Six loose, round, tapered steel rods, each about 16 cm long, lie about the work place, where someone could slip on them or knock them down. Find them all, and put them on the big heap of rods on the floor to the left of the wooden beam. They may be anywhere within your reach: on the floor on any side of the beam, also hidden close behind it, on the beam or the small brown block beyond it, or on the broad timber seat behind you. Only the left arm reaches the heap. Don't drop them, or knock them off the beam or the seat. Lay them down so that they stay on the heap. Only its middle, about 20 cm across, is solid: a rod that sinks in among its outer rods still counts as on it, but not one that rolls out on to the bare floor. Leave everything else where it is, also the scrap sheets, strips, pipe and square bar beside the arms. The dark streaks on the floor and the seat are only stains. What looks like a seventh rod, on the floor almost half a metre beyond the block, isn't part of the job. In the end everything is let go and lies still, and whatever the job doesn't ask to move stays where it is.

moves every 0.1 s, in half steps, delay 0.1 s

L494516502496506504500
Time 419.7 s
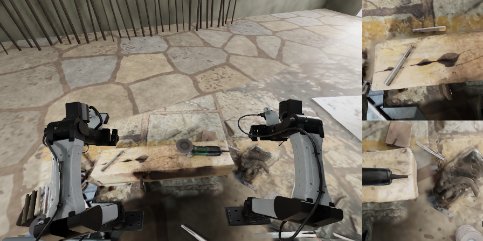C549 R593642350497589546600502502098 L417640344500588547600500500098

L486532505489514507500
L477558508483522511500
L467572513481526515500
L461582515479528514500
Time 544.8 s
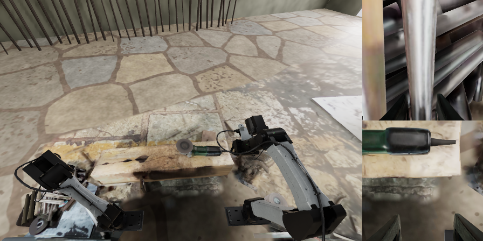C549 R569663340482594528598516506047 L328739334480598504516499599026

L506456500
L526418502496516500500
L544378503492532499500
L566354507490546503510
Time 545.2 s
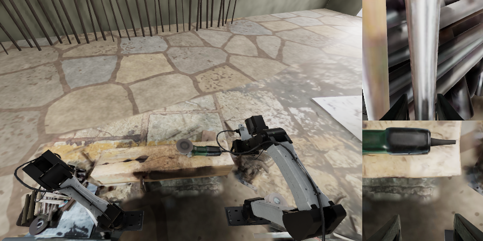C549 R569663340482594528598516506047 L330734333482598503519501598026

L592356507488554501510
L620384503484558497520
L633408498481556492515
L625430490481550492513
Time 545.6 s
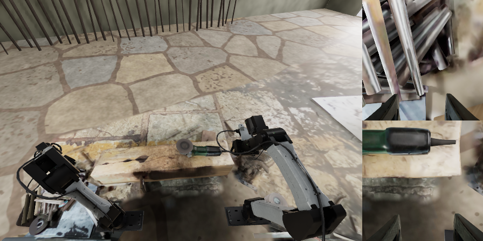C549 R569663340482594528598516506047 L342713336480598504543505590049

L611438489482544495505
L599444488486540495500
L597450487486538497500
L599452488488538497500
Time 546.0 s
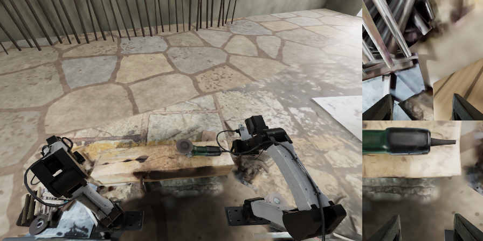C549 R569663340482594528598516506047 L357705337482598503560509580054

L601456488488538497500
L601458486488538497500
L601462486488536497500
L602466484486536497500
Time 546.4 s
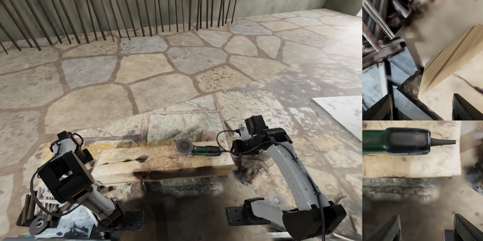C549 R569663340482594528598516506047 L370699338483598503573511568054

L604472482486536497500
L604476478486536497500
L602478476488536497500
L600480474488536497500
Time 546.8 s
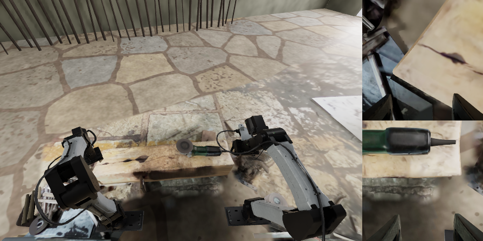C549 R569663340482594528598516506047 L386696339484599502584513553054

L600482474488536497500
L598484472488536497500
L599488470488536497500
L597490465488536497500
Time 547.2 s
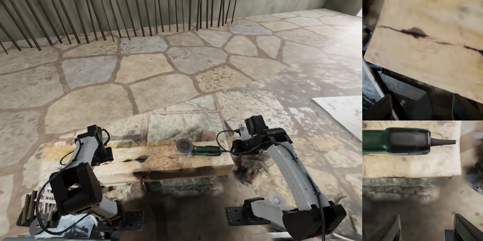C549 R569663340482594528598516506047 L401693339485599502593513535054

L595490465488534499500
L593492463488534499500
L593492461488532499500
L589494459488530499500
